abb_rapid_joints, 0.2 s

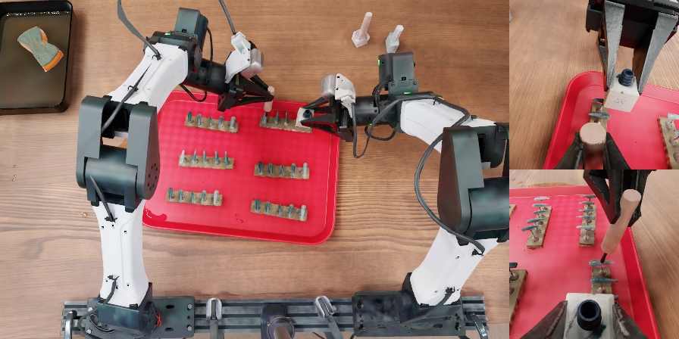R joints 4 114 61 -12 -64 -59, 373 -83 84, 14 91 -39, 98 -17 -5, 28. L joints -12 132 99 -48 66 65, 413 3 104, -14 -91 -40, -97 4 24, 13. Camera 20 34 891, 29 -1 -96, -3 -100 0
T_ROB_R: MoveAbsJ [3.8,113.7,60.9,-11.9,-64.5,-59.3], vmax, fine, tool0;
T_ROB_R: g_MoveTo 27.5;
T_ROB_L: MoveAbsJ [-12.3,132.2,99.3,-48.2,65.5,65.4], vmax, fine, tool0;
T_ROB_L: g_MoveTo 12.7;

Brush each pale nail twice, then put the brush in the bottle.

T_ROB_R: g_MoveTo 0.0;
T_ROB_L: MoveAbsJ [-12.3,131.9,100.1,-46.9,65.0,66.5], vmax, fine, tool0;
T_ROB_L: g_MoveTo 0.0;
